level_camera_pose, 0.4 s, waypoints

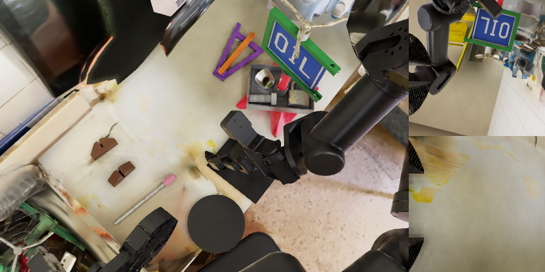R 37 1027 317, -49 77 41, 64 0 77, 73. L -62 666 80, 63 -8 77, -24 -97 10, 19. Camera 1040, 0 95 31, 100 0 0
R509757329451577541564500577073 L484666270563492577476403510019

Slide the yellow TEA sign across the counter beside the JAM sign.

R514757325452578540564500576076 L484666270563492577476403510020
